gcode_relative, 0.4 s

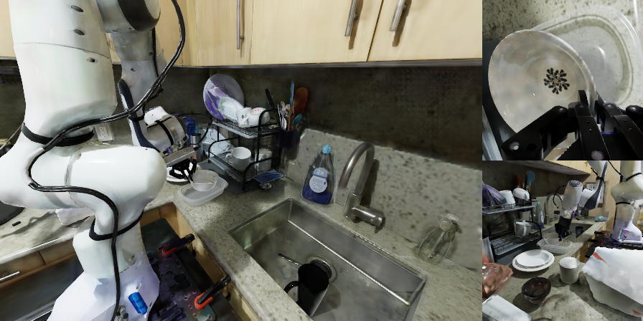R 354 320 248, 32 -12 -94, -88 32 -34, 7. Camera -14 -397 702, 63 66 -41, 73 -69 2

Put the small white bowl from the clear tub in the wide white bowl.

G91 G1 X-0.2 Y0.0 Z0.8 A0.0 B0.0 C0.0 S0.0
